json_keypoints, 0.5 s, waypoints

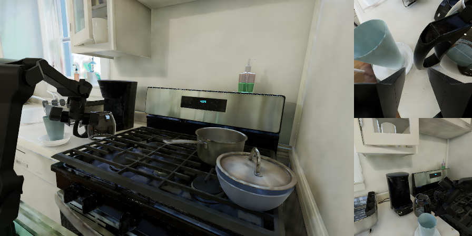R 383 336 100, 26 66 -71, 81 -55 -21, 38. Camera -74 -462 319, 86 47 -21, 49 -87 4
{"arm": {"points": [352.2, 257.2, 184.7, 359.6, 351.8, 105.7, 406.3, 320.4, 93.5]}}

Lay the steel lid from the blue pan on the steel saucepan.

{"arm": {"points": [404.4, 146.0, 222.1, 445.6, 229.0, 140.5, 479.0, 182.2, 130.5]}}
